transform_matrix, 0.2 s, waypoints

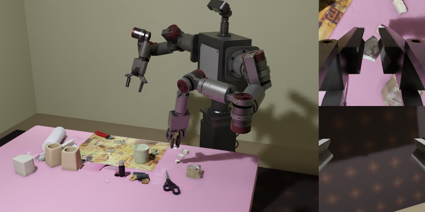R 312 -465 144, 30 1 -95, 65 -74 20, 82. L 341 299 114, -5 -38 -92, -100 8 2, 16. Camera 946 1736 869, -33 -88 -34, -94 35 0
right matrix: 0.702 0.647 0.297 0.312 0.677 -0.736 0.005 -0.465 0.222 0.198 -0.955 0.144; gripper: 0.082
left matrix: -0.066 -0.996 -0.054 0.341 -0.920 0.082 -0.384 0.299 0.387 0.024 -0.922 0.114; gripper: 0.016

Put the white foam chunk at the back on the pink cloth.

right matrix: 0.702 0.647 0.298 0.312 0.676 -0.736 0.006 -0.465 0.223 0.197 -0.955 0.144
left matrix: -0.065 -0.997 -0.052 0.341 -0.919 0.080 -0.385 0.299 0.388 0.023 -0.921 0.102; gripper: 0.010
